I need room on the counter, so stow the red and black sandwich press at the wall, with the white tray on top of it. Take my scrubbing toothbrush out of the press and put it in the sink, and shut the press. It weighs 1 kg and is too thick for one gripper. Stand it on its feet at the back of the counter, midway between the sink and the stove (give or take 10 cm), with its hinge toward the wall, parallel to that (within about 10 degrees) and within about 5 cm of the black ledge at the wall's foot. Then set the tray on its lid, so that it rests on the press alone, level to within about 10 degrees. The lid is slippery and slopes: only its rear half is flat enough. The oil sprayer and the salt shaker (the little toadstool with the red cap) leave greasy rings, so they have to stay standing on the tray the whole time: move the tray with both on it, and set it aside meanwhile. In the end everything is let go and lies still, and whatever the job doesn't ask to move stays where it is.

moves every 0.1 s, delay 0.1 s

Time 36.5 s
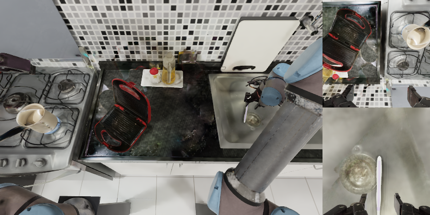C561 R630721368500600500407500535048 L401588322502588548400500504088

R500504500
R500504500
R500504500
R500504499
R500503499
hold
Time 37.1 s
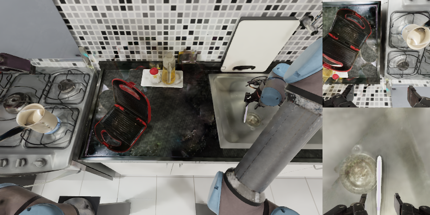C561 R630722368500600500407500535048 L401588322502588548400500504088

hold
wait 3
R491494504502498500500
R465479514506492500500
R423457527511483500500
R373431537518473500500
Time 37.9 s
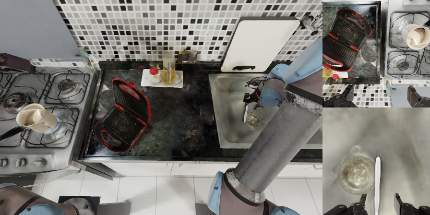C561 R627721368500600501406499533048 L401588322502588548400500504088

R386439531516476500500
R412453522513482500500
R382440515516476502500
R408453509513481502500
R357429501519470503500
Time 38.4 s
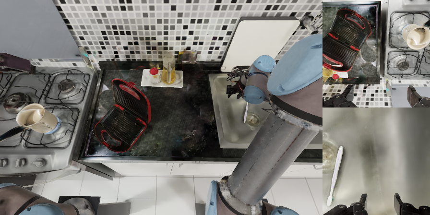C561 R596705376497599516401496511048 L401588322502588548400500504088

R384443498516476503500
R340423480521466505500
R375439480517474504500
R406454482512480503500
R377440461516473505500
